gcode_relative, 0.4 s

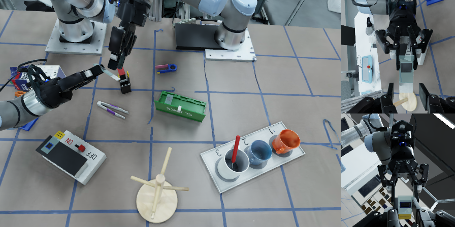R 473 -150 303, -25 87 42, 69 -14 71, 26. L 469 -101 320, 64 -32 -70, -69 15 -70, 44. Camera 881 -1 772, -51 8 -86, 2 100 8

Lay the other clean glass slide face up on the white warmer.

T1 G91 G1 X0.0 Y0.0 Z0.0 A0.0 B0.0 C0.0 S0.4
T2 G91 G1 X-4.4 Y2.4 Z4.4 A0.0 B0.0 C0.0 S44.5
